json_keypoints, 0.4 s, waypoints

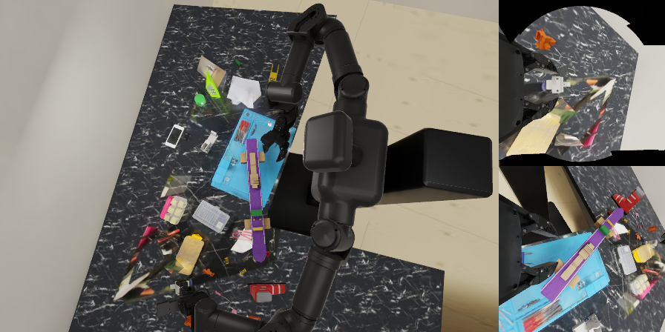R 202 -72 145, 7 48 -87, 87 -46 -19, 66. L 477 606 95, 47 16 -87, 33 -95 0, 63. Camera 245 211 1259, 4 -19 -98, -98 -21 0
{"right": {"points": [193.5, -130.0, 249.7, 164.3, -52.0, 153.2, 239.2, -91.8, 136.9]}, "left": {"points": [420.8, 586.1, 199.1, 490.7, 566.5, 94.9, 463.6, 644.9, 95.0]}}

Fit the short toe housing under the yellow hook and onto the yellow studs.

{"right": {"points": [220.0, 3.5, 210.8, 169.3, 79.6, 122.0, 254.8, 77.7, 113.2]}, "left": {"points": [420.3, 587.2, 198.7, 490.1, 568.1, 94.3, 462.8, 646.4, 94.7]}}
